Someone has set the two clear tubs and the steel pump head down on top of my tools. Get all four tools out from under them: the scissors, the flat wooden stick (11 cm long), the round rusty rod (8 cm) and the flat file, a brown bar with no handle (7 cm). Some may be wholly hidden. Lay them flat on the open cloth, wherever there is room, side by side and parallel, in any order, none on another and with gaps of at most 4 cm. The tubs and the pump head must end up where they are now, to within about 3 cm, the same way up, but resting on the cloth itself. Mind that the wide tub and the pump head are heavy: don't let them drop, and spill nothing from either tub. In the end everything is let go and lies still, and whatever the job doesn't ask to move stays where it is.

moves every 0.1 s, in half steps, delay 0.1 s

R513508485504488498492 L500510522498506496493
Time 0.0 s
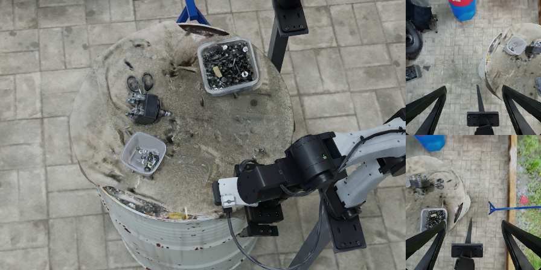C567 R493809511455589492482500598098 L515809333454588489483503598098

R526516470508476499492 L503520544499514490493
R550538447516456497482 L505536577497524484485
R567546433522442500486 L508544591495528480488
R573556425528432502481 L511548599495530480485
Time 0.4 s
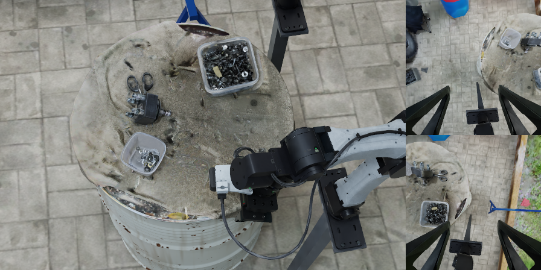C567 R502817500462592487458496591075 L515815348461592496500504600078

R573562425530430502487 L511546599493528479490
R573570429530430500482 L513550599494528477486
R571572431530430500488 L509552601492528475490
R569570433530432502485 L507558601492528473488
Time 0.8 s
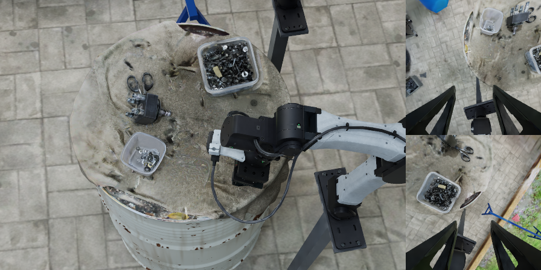C567 R513828488470594486428487568054 L516822365470596500519506598061

R567568431528432502490 L507558603492528475492
R567566431528434502487 L509558605492528475490
R565566430528434502491 L511558607492530475493
R565568428528434502490 L509556607494530476492
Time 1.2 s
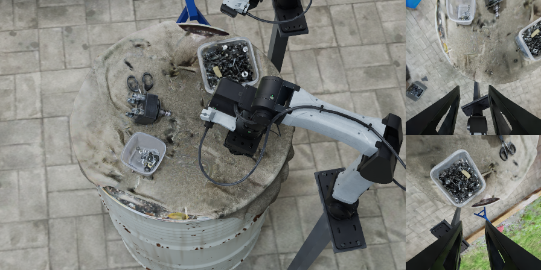C567 R526840474477597488406482530037 L518832385485599501540505592048

R563572428528436500493 L506550609496532476495
R559574432526438500493 L502532592499526484500
R557576436526440500500 L501522576501522488500
R535568460518458501500 L501506546502512494500
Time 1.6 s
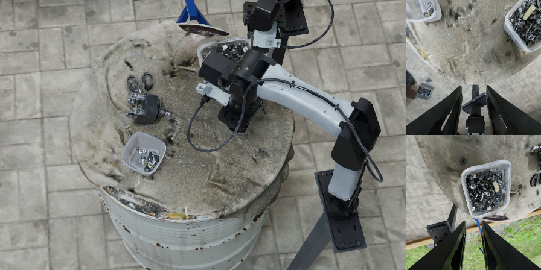C567 R536853460483598495402482492028 L519842400498600497554504584043

R513562481512474503500 L500496528504506498500
R498536498506488502500 L501492514
R498516502504492502500 L501490512
R498504500502494502500 L501492512
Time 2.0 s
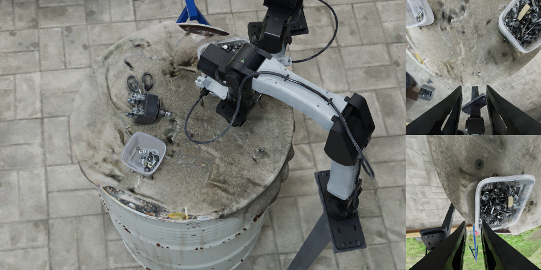C567 R538860458484599497403483482028 L519842402498600497556504583043

L501492512
L501494510
L502496506
hold
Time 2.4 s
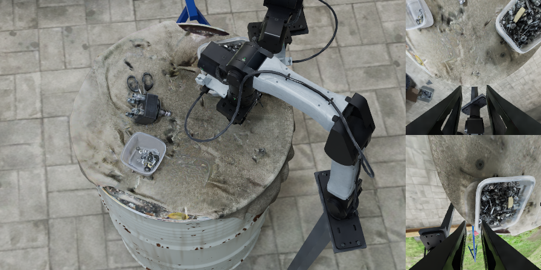C567 R538860458483599497403483480028 L519841404498600499556502583043

hold
hold
hold
hold
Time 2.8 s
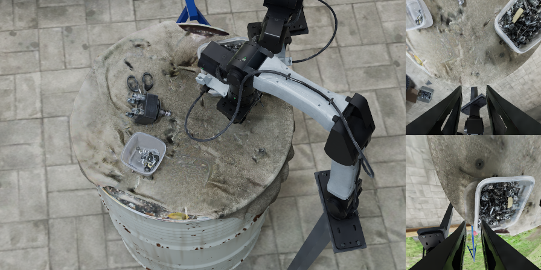C567 R538860458483598497404482480028 L519841404498600499556502583043

hold
R492514501
R484528503
R483536507
R483536507
R486534505
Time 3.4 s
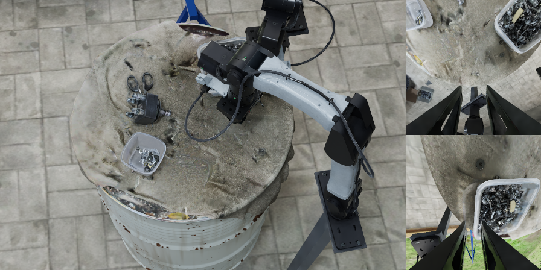C567 R536865457482598497404482478028 L519841404498600499556502583043

R488532505
R489530507
R490528505
R492518505
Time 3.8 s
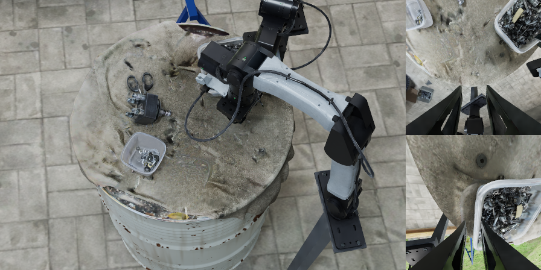C567 R535871457482598497404482478028 L519841404498600499556502583043

R494508506
R494500504
R494500502
R496500502
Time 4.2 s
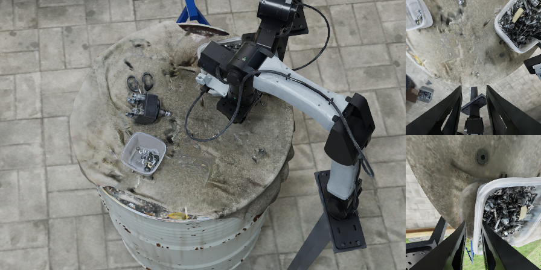C567 R534872458482598498404482478028 L519841404498600499556502583043

hold
hold
hold
hold
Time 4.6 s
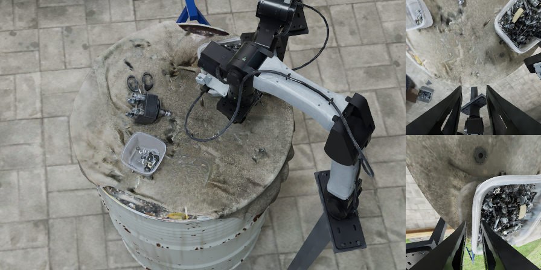C567 R534872458482598498404482479028 L519841404498600499556502583043

R500500498500502500472
R500500500500502500472
R502500500500502500492
R504498498
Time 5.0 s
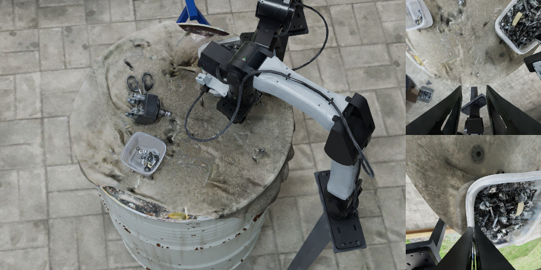C567 R533872458481598498404481480002 L519841404498600499556502583043

R504498498
R504498498
R504482498
R502464498
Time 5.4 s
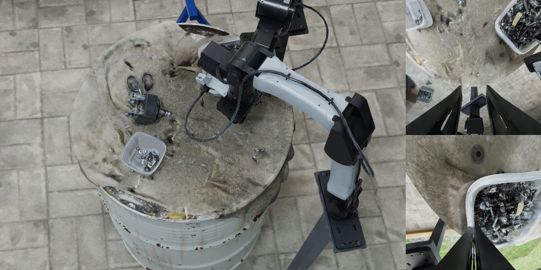C567 R533872458481598498404481480002 L519841404498600499556502583043

R500444496
R493426489494500504498
R483414481489498509498
R474404468483498515498
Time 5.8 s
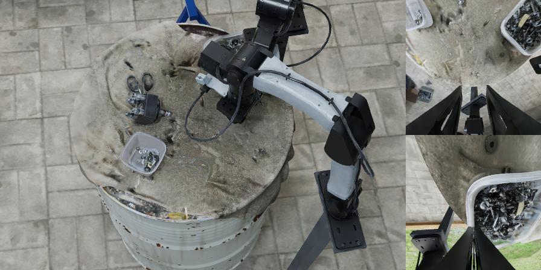C567 R538868463491599507403493479002 L519841404498600499556502583043

R469414462479498521498
R465428459478498523498
R466442468480500523498
R468448472483500521498
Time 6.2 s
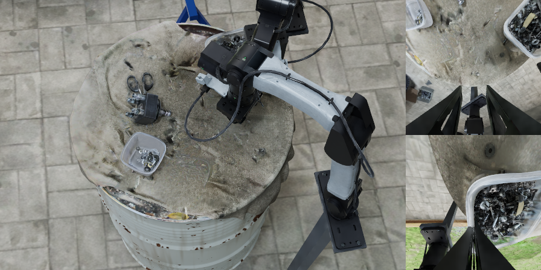C567 R538864461492600505403493478002 L519841404498600499556502583043

R468448474483500521498
R468448474483500521498
R469454478484500521498
R473466486491500517498
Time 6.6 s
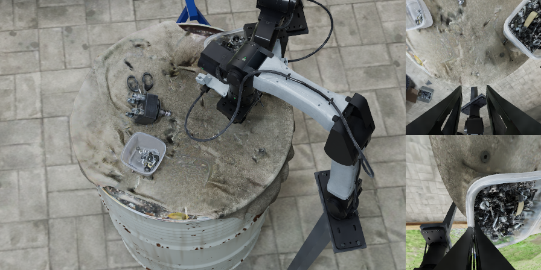C567 R536860459488599499403488479002 L519841404498600499556502583043

R480484497497500512498
R490496499502500506498
R496500500
hold
